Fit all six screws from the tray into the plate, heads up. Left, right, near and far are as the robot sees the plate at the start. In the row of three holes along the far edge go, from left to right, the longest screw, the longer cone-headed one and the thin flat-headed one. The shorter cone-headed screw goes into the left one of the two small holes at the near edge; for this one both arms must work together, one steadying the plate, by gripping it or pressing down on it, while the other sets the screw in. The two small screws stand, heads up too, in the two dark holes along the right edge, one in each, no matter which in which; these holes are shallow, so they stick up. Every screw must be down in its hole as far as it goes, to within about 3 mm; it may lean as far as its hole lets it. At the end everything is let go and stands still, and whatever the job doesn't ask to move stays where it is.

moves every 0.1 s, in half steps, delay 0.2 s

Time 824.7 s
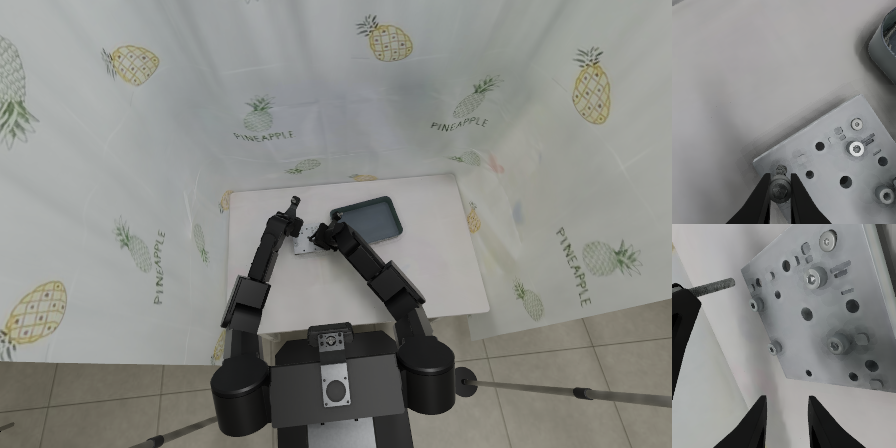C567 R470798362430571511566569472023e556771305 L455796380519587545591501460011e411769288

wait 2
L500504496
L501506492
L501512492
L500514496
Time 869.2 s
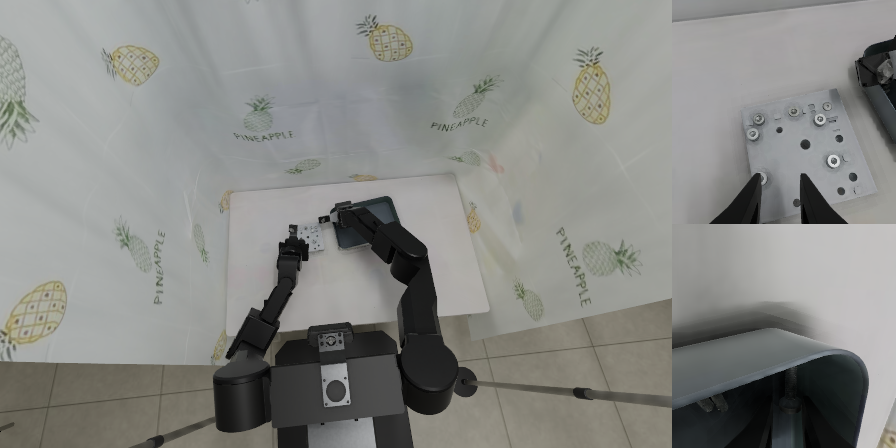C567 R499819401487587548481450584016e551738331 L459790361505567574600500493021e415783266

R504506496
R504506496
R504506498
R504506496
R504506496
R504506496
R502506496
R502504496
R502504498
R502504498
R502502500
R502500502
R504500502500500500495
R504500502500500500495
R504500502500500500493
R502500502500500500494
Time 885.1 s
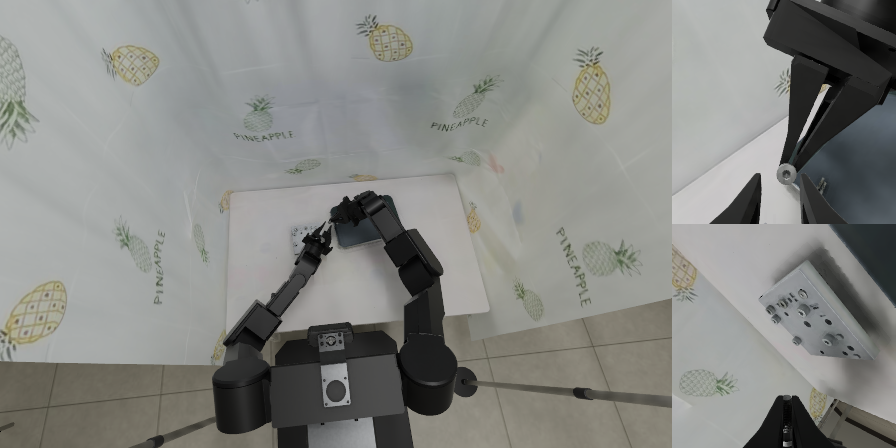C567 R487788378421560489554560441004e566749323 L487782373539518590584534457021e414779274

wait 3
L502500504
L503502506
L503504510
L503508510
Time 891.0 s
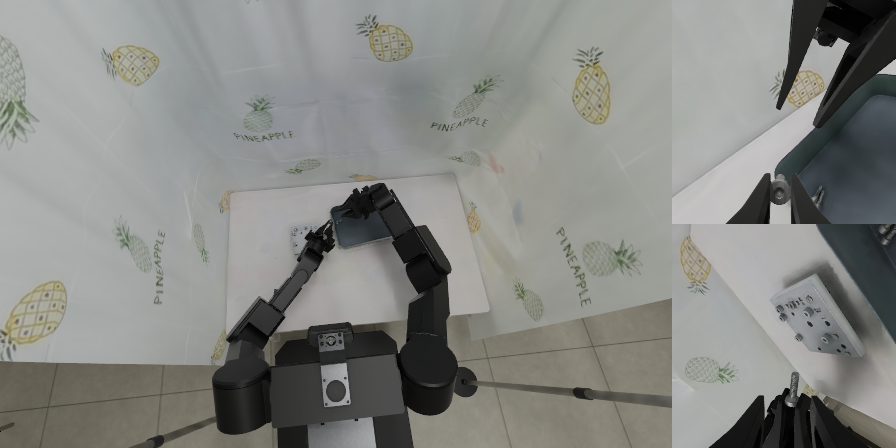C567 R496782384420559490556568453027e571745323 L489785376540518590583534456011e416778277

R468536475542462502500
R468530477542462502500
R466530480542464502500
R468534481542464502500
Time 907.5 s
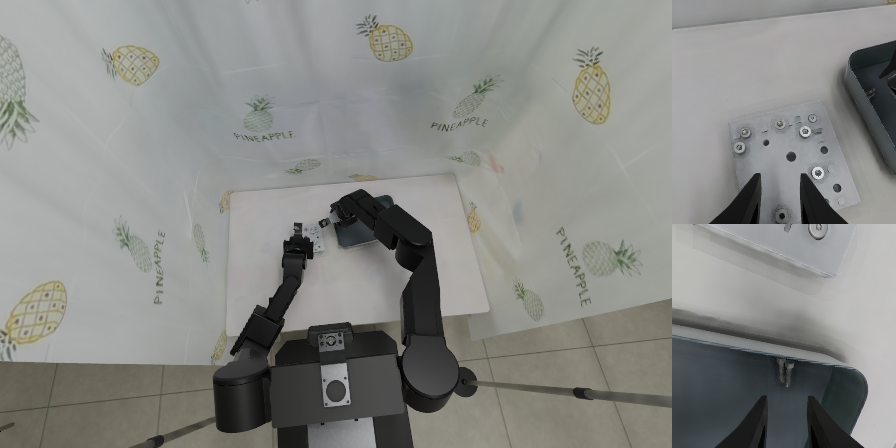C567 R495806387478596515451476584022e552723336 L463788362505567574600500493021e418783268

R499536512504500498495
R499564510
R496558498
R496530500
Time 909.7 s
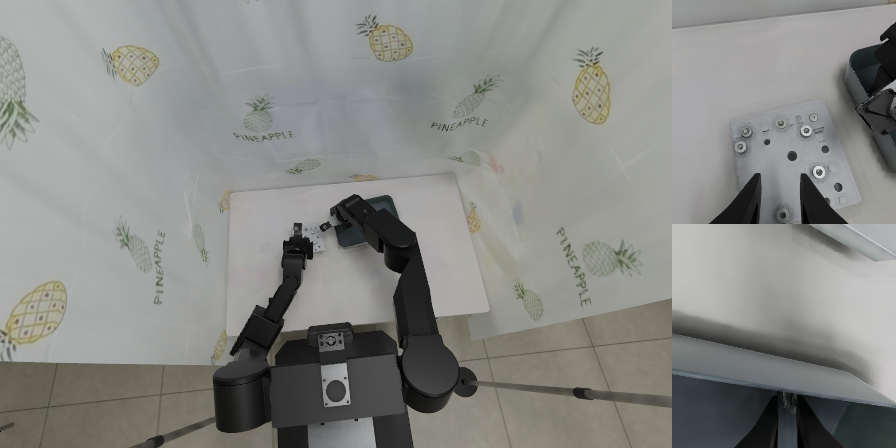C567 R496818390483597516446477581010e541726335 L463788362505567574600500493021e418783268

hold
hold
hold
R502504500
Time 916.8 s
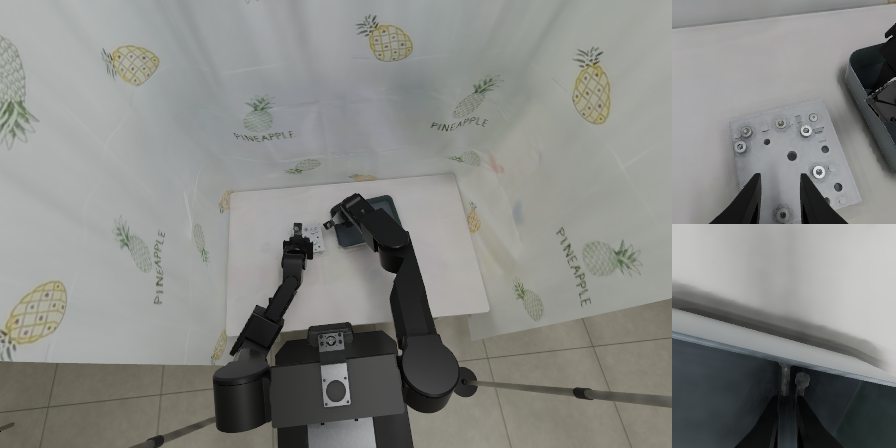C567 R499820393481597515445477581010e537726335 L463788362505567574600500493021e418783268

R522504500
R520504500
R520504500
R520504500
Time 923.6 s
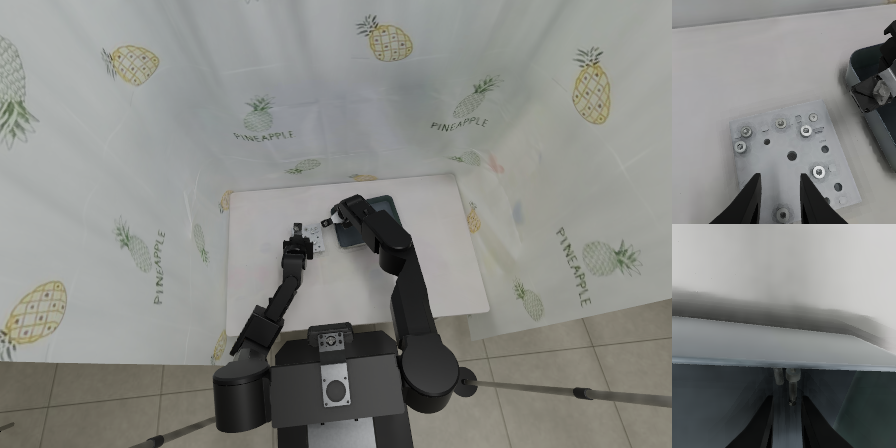C567 R501820394492597522458477587015e539728334 L463788362505567574600500493021e418783268

R494506497
R496506498
R494506495
R496506496
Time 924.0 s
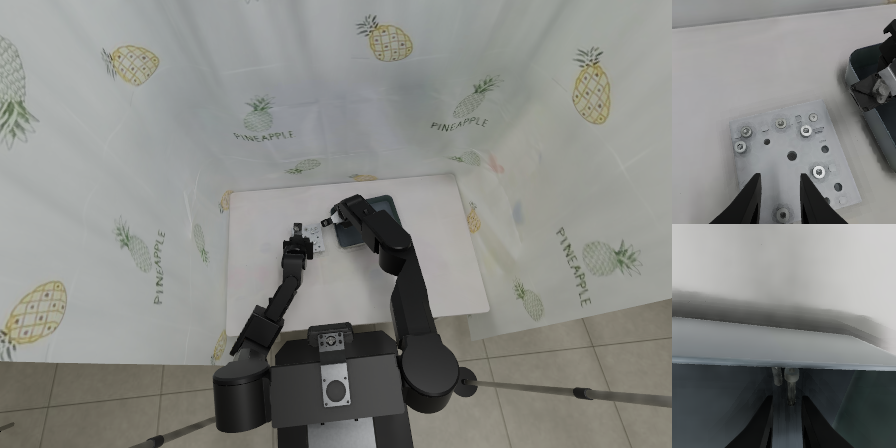C567 R501820395491597522458476587016e538728334 L463788362505567574600500493021e418783268

R496506496
R496506496
R496506496
R494506495
R496506496
R496506496
R494506495
R494506495
R496506496
R494506495
R494506499498500500494
R494506501498500500494
R496506502500500498492
R500504498500500500494
hold
R498502498
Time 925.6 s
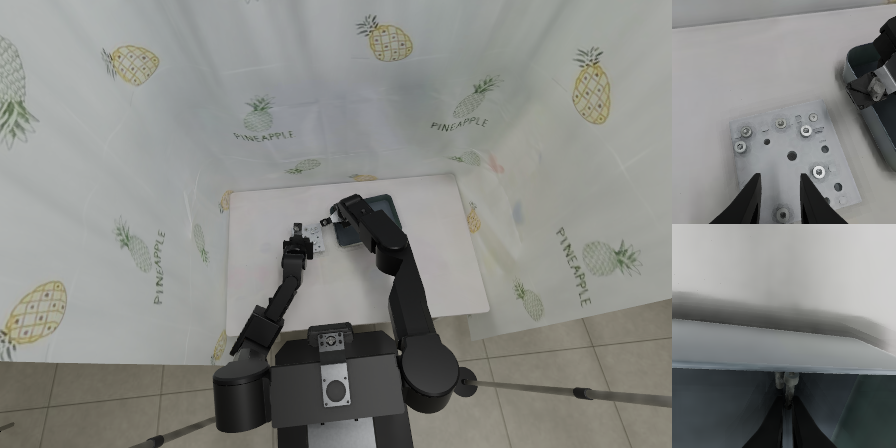C567 R500820395491597522458476587004e536728334 L463788362505567574600500493021e418783268

R498502498
hold
R500502498500500500504
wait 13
R499502490
R500502482
R503504476
R503504474
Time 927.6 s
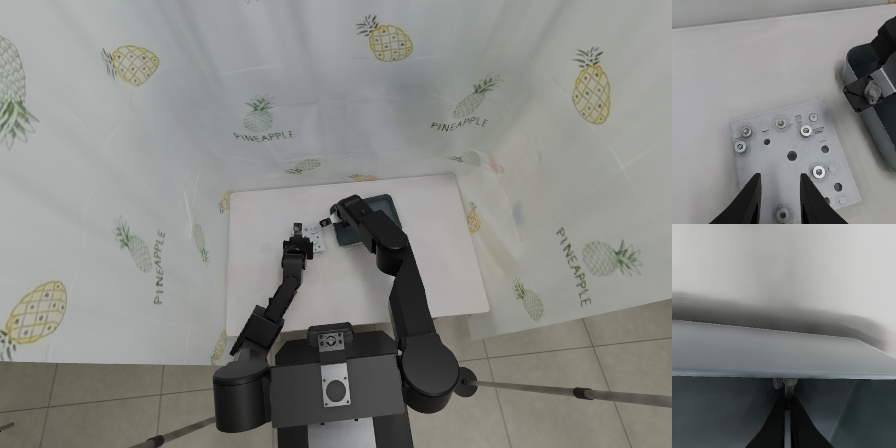C567 R500820395493597524457475587003e537729334 L463788362505567574600500493021e418783268

R499494476
R499488476
R496480477
R496470479
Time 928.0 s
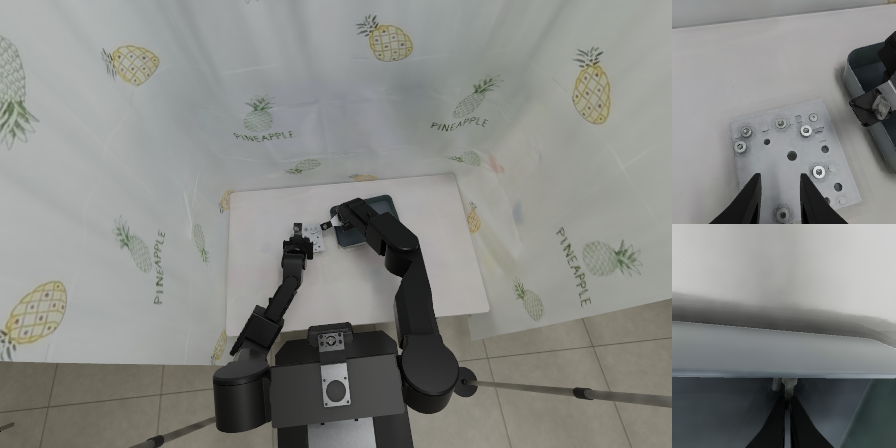C567 R501820391493597523458476587003e545730334 L463788362505567574600500493021e418783268

R494428481
R493388487501498506500
R490412503505496507500
R486446519509496507500
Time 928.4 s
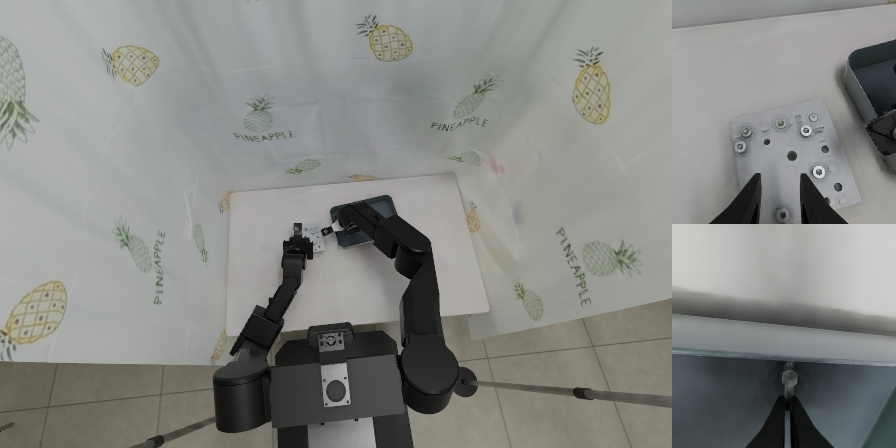C567 R503816383495598519458481589003e554732333 L463788362505567574600500493021e418783268

R488472515506498505500
R490474515
R494476515
R496478516
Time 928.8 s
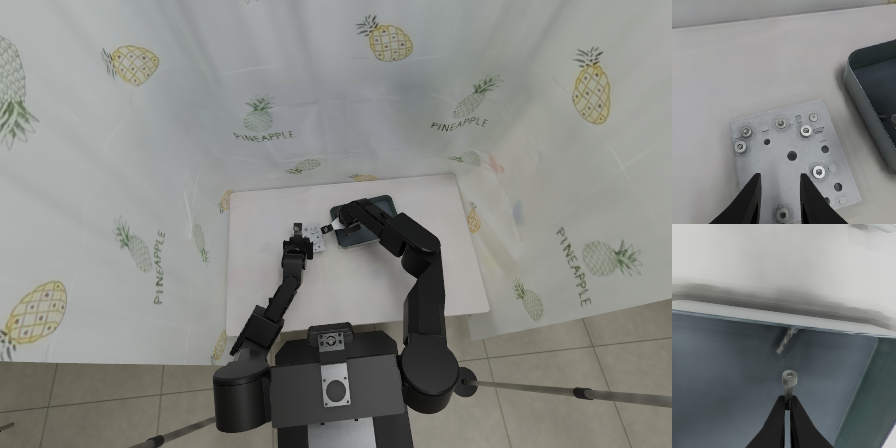C567 R502809383492598520457479588003e559730333 L463788362505567574600500493021e418783268

R497482512
R497484510
R497490506
hold
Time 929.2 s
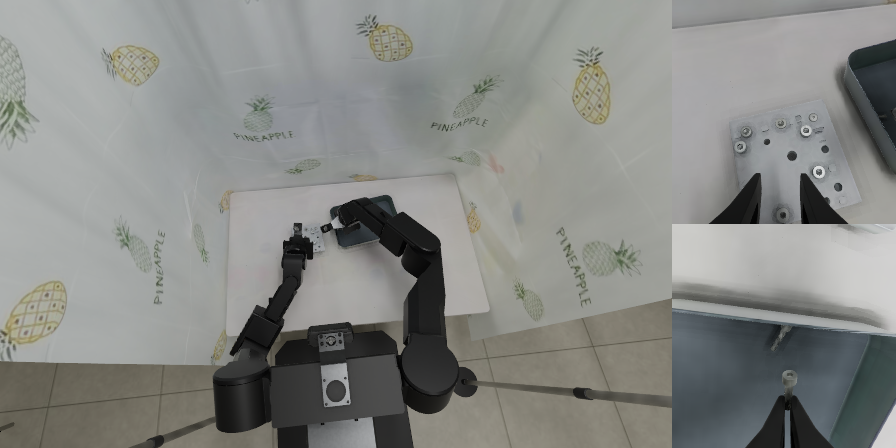C567 R502808384492597521458477588003e559729333 L463788362505567574600500493021e418783268

hold
hold
R493472491495502510500 L521490510501518490500
R484442482492504519500 L540480520502536480500
R482444482488506537500 L529466533506538481500
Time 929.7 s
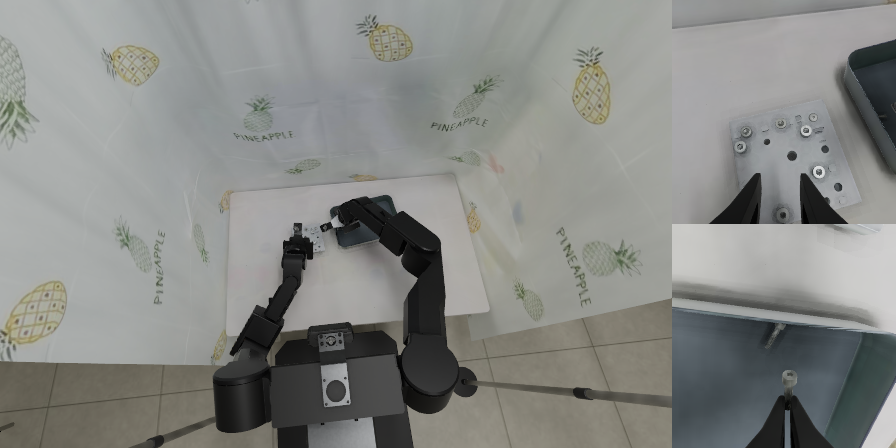C567 R501806384491597521458477588003e560729333 L465788361509567573599498490021e417783268

R484462482483506548500 L521454544508536481500
R490482477479508548500 L523460545506534481500
R489492473477508548500 L528470539504536480500
R485496468477508550500 L526478541502534482500
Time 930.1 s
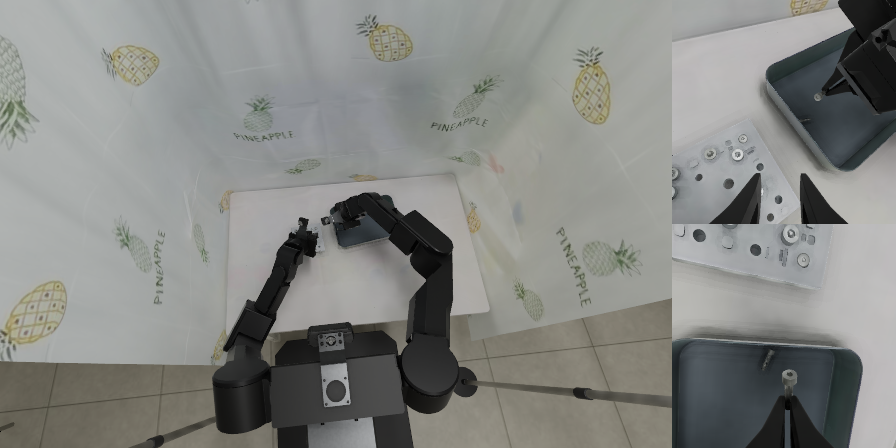C567 R496795381464593513467475591003e568729331 L476783364543561567589482459021e412779272

R487490472477510550500 L523482545502532484500
R489488475477508548500 L526510543501520490500
R488490477477508548500 L528538539500508496500
R495500485485508527500e510534481 L526538517496506498500
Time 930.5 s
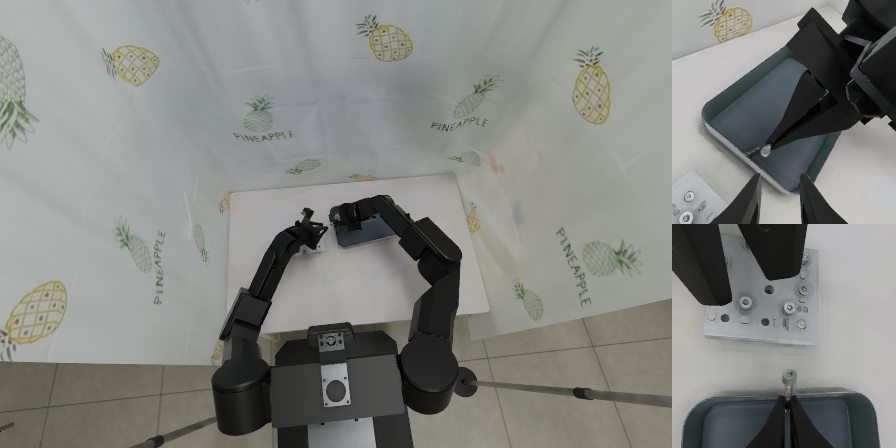C567 R491791375433574501480480596003e575734327 L484778369567551554572472436021e410774280

R510516497494506503500e505522486 L521516508
R510510501 L509492509
R508508503 L509486509
R506508503 L509486509
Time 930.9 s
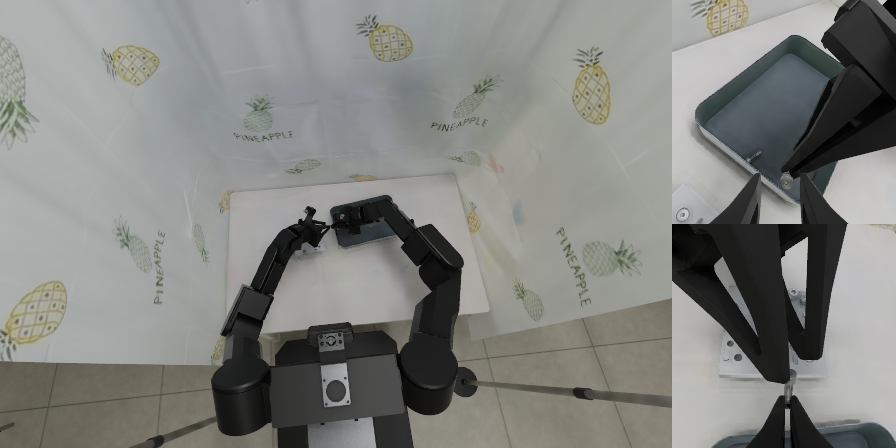C567 R489790372421562498485484598003e577739324 L486785372569551551570470435021e412773282

R506508503 L509486509
R506506501 L509488507
R504504500 L506496505
R502504498
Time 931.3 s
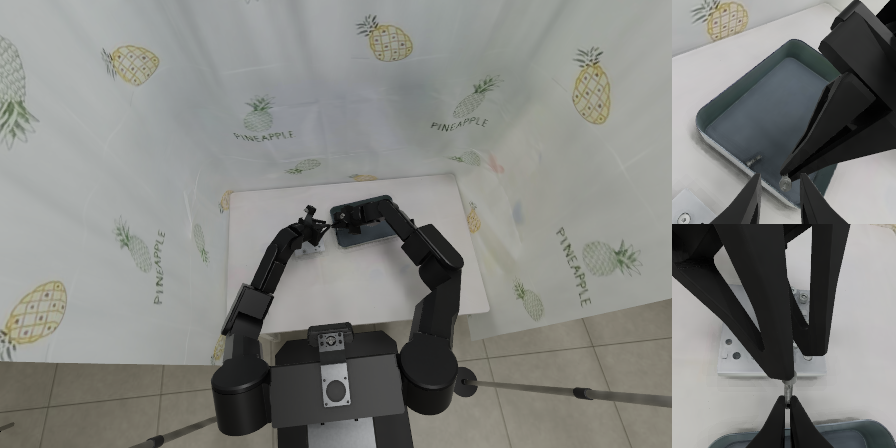C567 R490790373421562498485484598003e577739324 L487783373570551551569470434021e412773283

R502504498
hold
hold
hold
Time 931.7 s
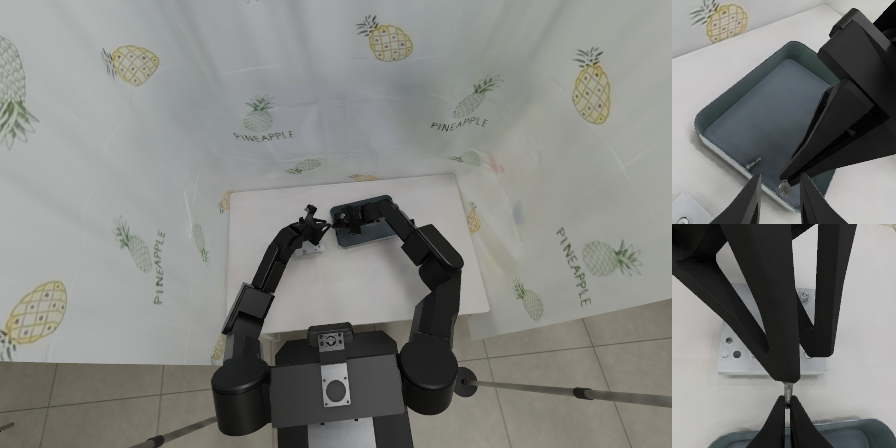C567 R490790373422562498486485598003e577739324 L487783373570550551569470435021e412773284

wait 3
L501504494
L501508490
L501508488
L503512490
L505518492
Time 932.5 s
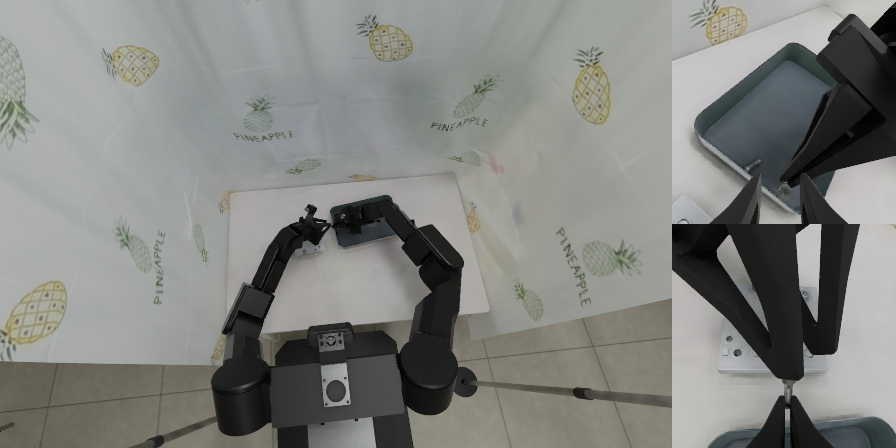C567 R490791373422562498486485598003e577739324 L487783373570550551569470434021e412773284

L507522493
L509524493
L507526493
L503522492
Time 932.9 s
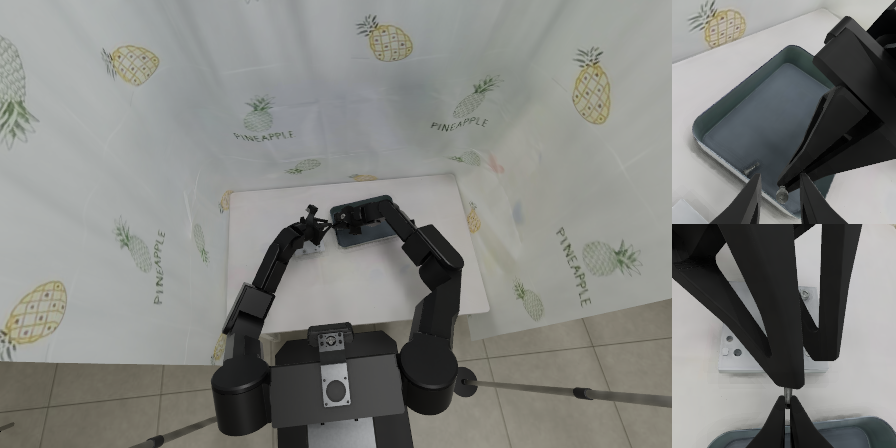C567 R490791373422562498486485598003e577739324 L488783373570549552569471434021e413773284

L501518492
L501516492
L501516492
L501516492
L499516492
L499514492
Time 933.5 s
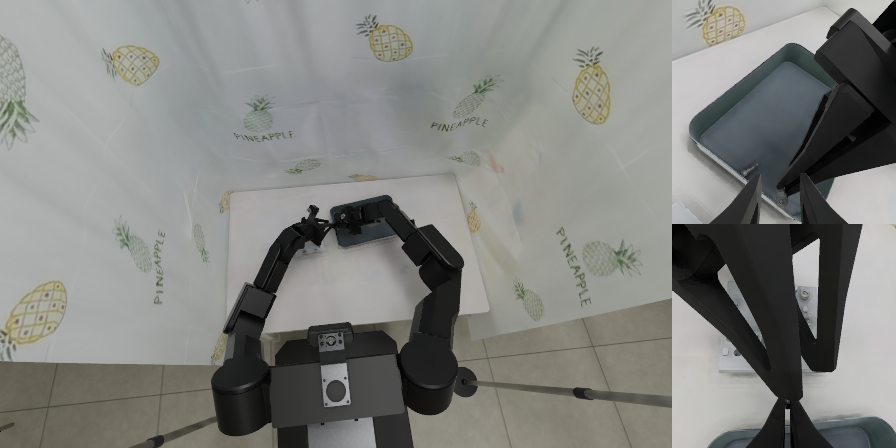C567 R490791373422562498486485598003e577739324 L489784374570549552569471434021e413773284

L499510494
L498504498
hold
hold
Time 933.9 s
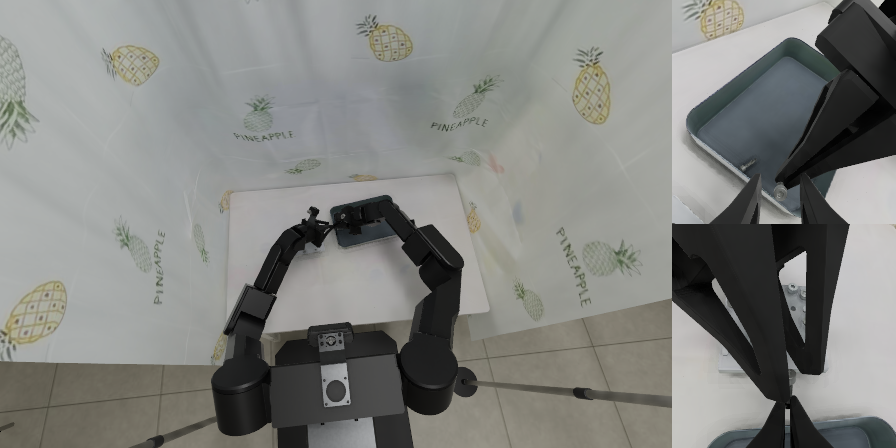C567 R490791373422562498486485598003e577739324 L489786373570550551569470434021e413774283

L498502498
L496502496
L496500498
L496498500
L496496502502500500495
L496496502502500500495
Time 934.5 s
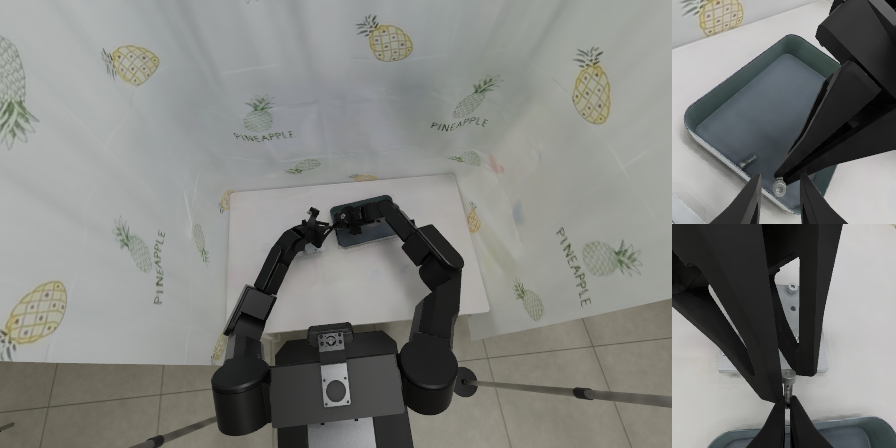C567 R490791373422562498486485598003e577739324 L489787372570550551569470434021e413774283

L496496502500500500490
L496496502500500500491
L498496502502498500493
L498496502500500500495
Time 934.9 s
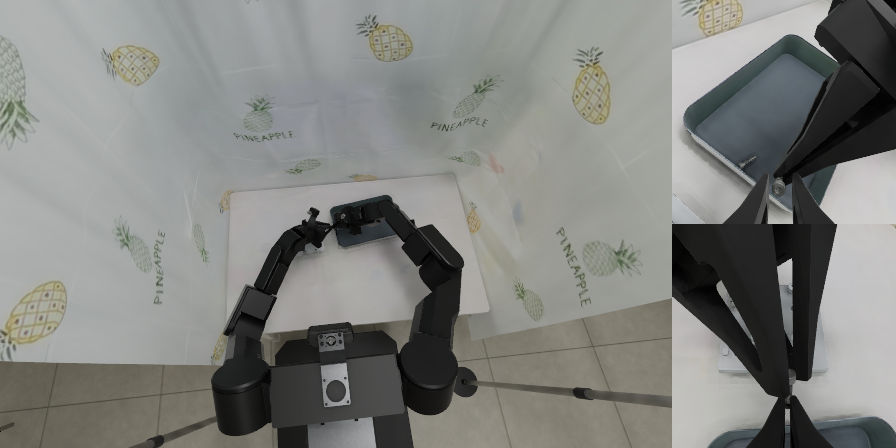C567 R490791373422562498486485598003e577739324 L489787372570550551569470434010e413774283

L498498500500500500495
L498498500500500500495
L498498500500500500495
L498498500500500500505
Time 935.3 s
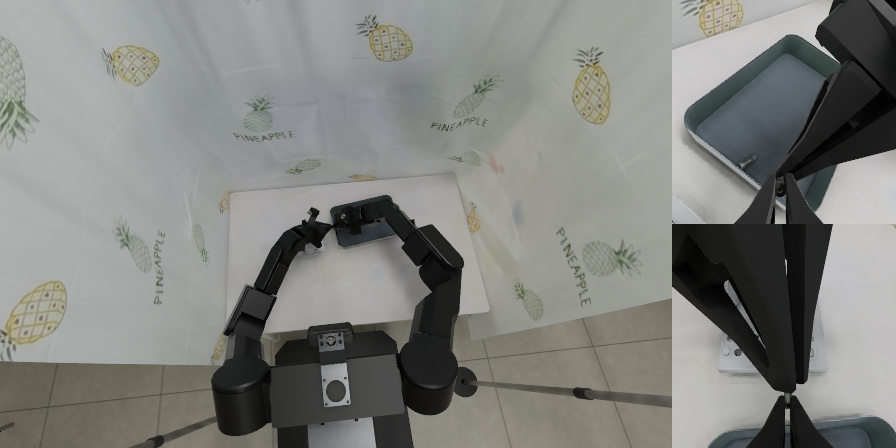C567 R490791373422562498486485598003e577739324 L489787372570550551569470434005e413774283

hold
hold
hold
R500500500500500500522
R500500500500500500522
R500500500500500500515
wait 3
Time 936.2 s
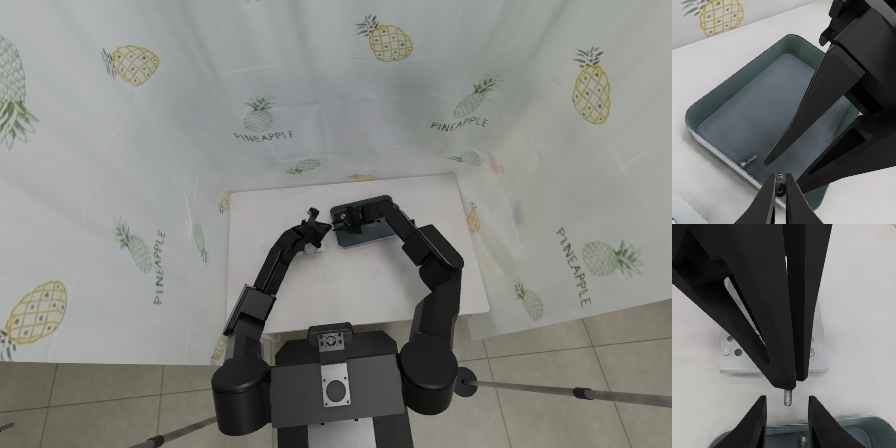C567 R490791373422562498486485598023e577739324 L489787372570551551569471434005e413774283

hold
R514498501
R530494503
R528494505
R527498509
R517500506
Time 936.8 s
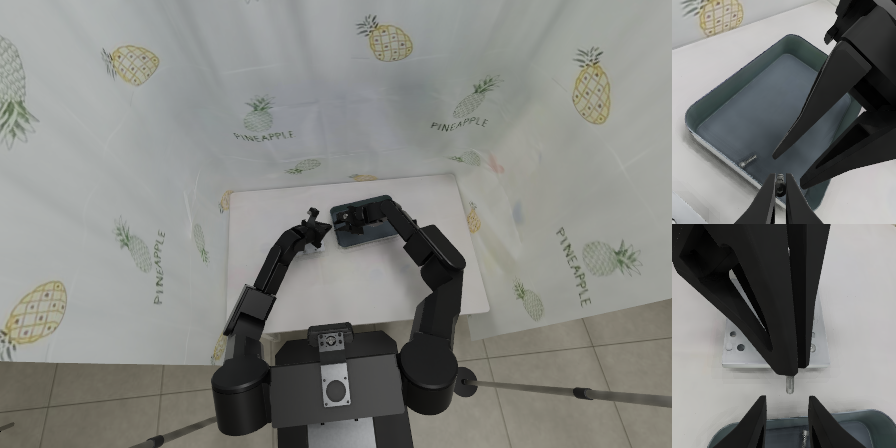C567 R493791373422562498486486598023e579738323 L489787372570550551569470434005e413774283

R521502506
R525504507
R525504509
R521504508
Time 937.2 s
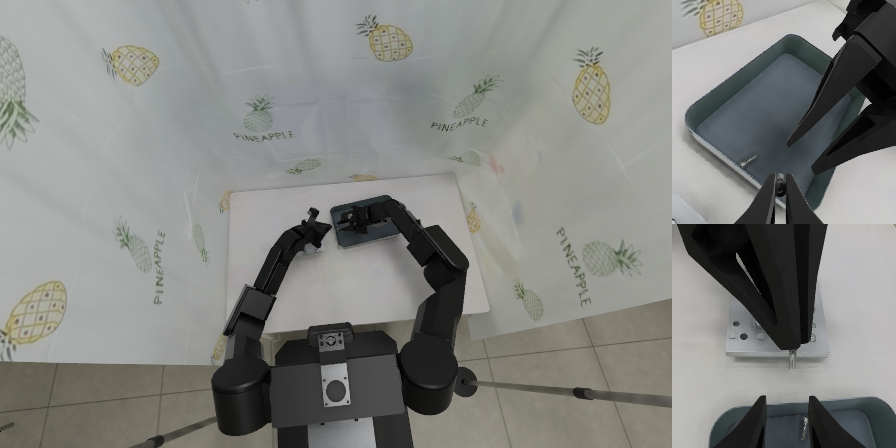C567 R495791373421561497485485598023e581738323 L489787372570550551569470434005e413774283

R519504506
R523504508
R517504508
R511502507
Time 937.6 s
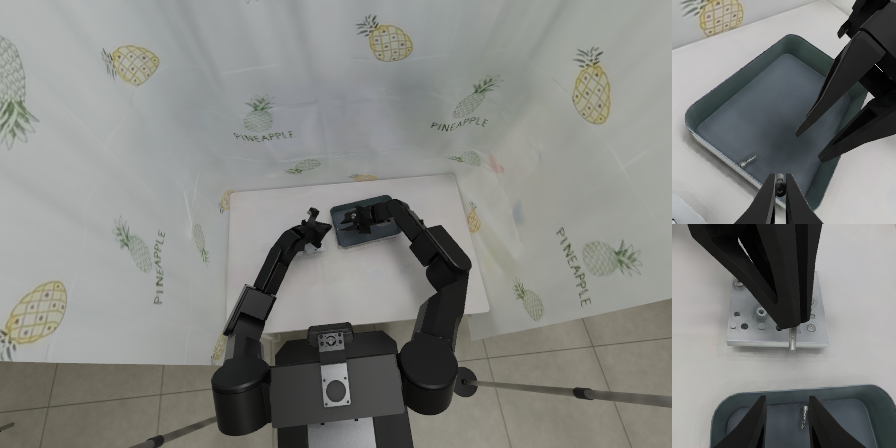C567 R498791373421561498486485598023e582737322 L489787372570550551569470434005e413774283

R505498507
R506498505
R506498505
R506498505
R506498505
R504498504
R502498504
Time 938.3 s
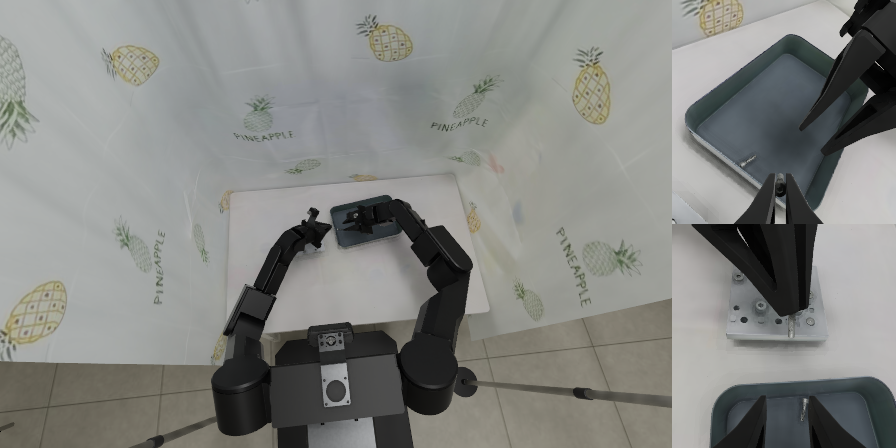C567 R500791374421561498486485598023e583737322 L489787372570550551569470434005e413774283

hold
hold
hold
hold
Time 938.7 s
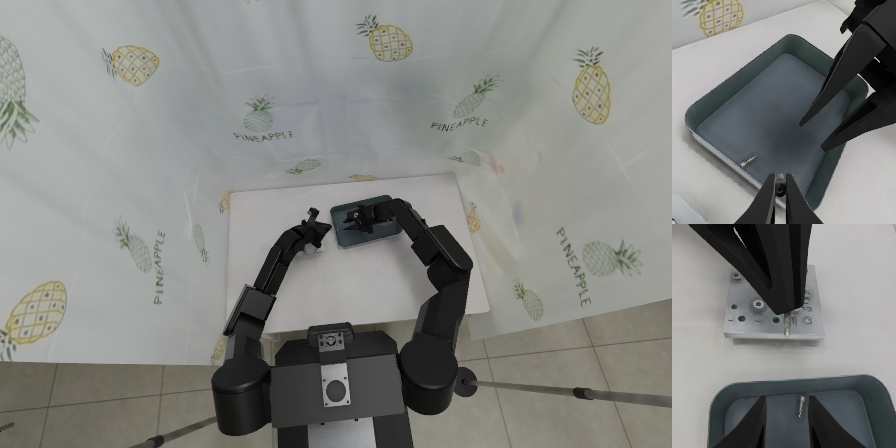C567 R501791374421561498486485598023e584738321 L489787372570550551569470434005e413774283

R493528469519506490500 L488512503492492517500
R486556438541512478500 L476522503483486532500
R473572376541500478500 L480514500484488537500
R455566371540498480500 L483502506486488537500
R455522415523494494500 L487498509486488537500
R463494448503490506500 L489502507486488537500
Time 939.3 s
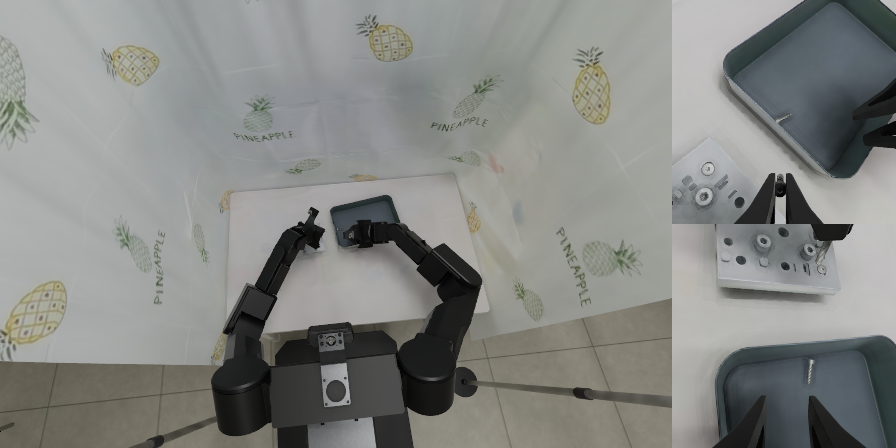C567 R503804367436572527493460591023e591746312 L481794371550572548582479447005e414773284

R485486492 L489506507484488537500
R492490497 L485512508484488537500
R494492497 L495528508492492521500
R494492497 L504546500497498506500
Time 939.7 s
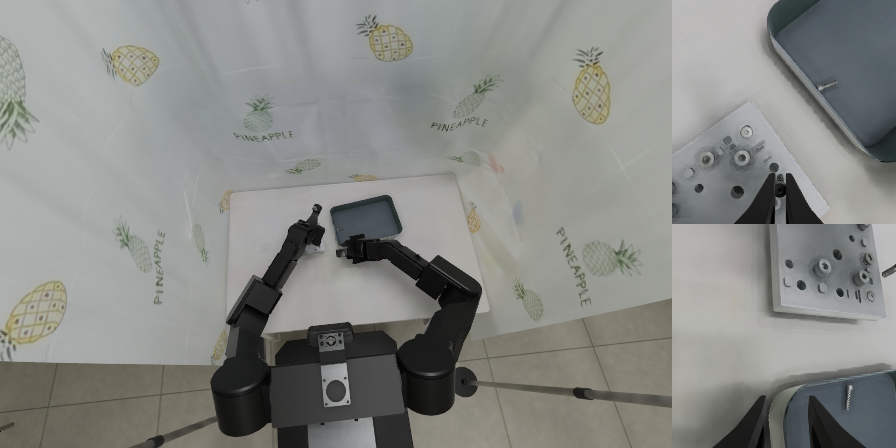C567 R498807358436572528489455589023e592751307 L476797371526587542590494457005e416770290

R494494497 L500538496e498502498
R496496498 L499528490e496500498
R498498498 L501514492
L494508497
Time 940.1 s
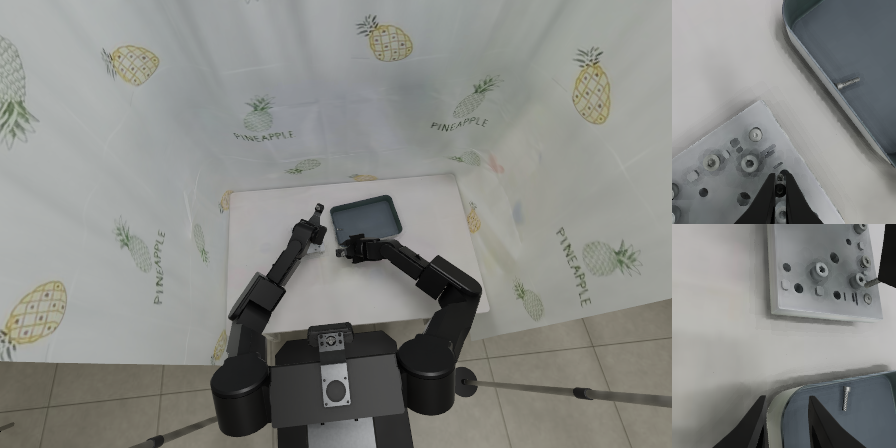C567 R498806358436571529489454588023e592751307 L476801373517590540592500460005e419769293

L494508499
L494506499
L494508497
L494506497
L494506497
L496504500
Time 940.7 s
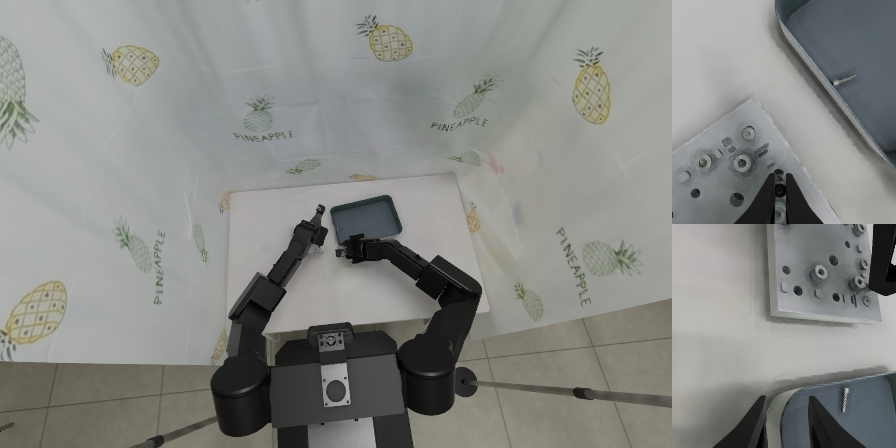C567 R498806358436571529489454588023e592751307 L476802372517590539591500459005e419769293

L498504498
hold
hold
hold
